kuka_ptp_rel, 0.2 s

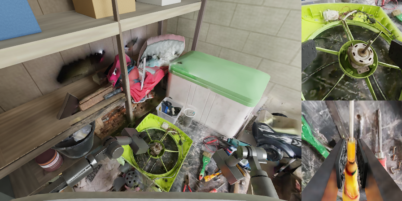R joints 111 -78 -87 -70 11 88 62, 415 -424 87, 7 0 -100, -93 -35 -7, 13. L joints -102 -96 135 -77 -13 40 12, 576 9 213, 46 -62 -64, -80 -60 0, 94. Torso joints 200. Base. Camera 58 2 1023, 74 0 -67, 0 -100 1

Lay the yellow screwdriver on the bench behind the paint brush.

R: PTP_REL {A1 1.81, A2 0.19, A3 1.52, A4 -1.26, A5 0.22, A6 -0.56, A7 1.46}
R: GRIP(0.0)
